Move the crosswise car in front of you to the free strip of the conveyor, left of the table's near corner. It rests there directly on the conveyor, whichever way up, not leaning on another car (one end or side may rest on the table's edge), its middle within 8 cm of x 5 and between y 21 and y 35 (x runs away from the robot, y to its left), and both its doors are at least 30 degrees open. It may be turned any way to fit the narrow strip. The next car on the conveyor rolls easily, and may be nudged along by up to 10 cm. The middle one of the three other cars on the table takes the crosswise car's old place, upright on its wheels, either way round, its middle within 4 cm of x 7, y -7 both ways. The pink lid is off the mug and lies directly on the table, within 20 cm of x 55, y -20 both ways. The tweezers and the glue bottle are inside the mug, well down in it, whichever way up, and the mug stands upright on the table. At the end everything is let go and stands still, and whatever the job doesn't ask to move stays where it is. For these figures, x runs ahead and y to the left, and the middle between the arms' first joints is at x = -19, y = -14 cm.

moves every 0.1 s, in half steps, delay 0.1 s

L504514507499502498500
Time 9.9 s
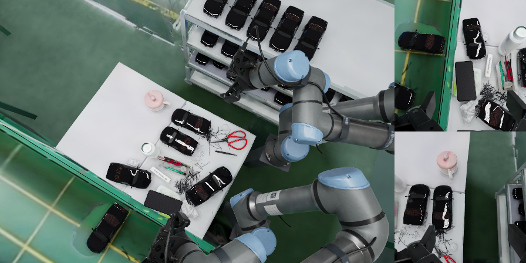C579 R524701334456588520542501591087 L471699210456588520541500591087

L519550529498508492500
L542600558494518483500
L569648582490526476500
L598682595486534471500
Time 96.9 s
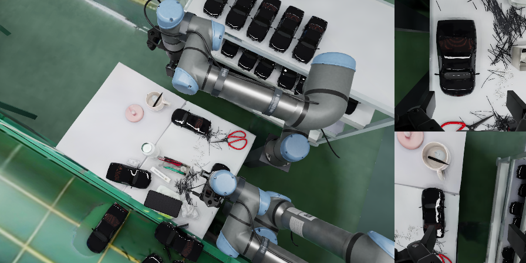C579 R480716361500600500540500592087 L518758247500600500409500542087

hold
hold
hold
hold
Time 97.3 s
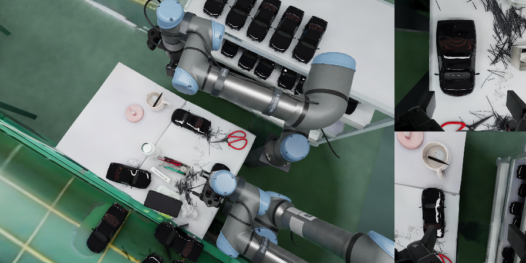C579 R480716361500600500540500592087 L518758247500600500409500542087

hold
hold
hold
hold
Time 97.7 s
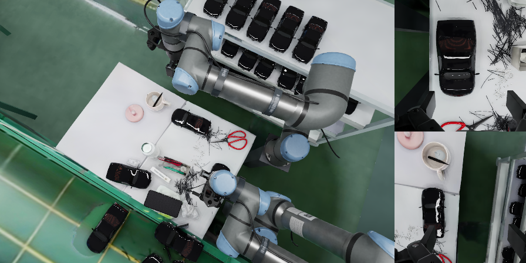C579 R480716361500600500540500592087 L518758247500600500409500542087

done
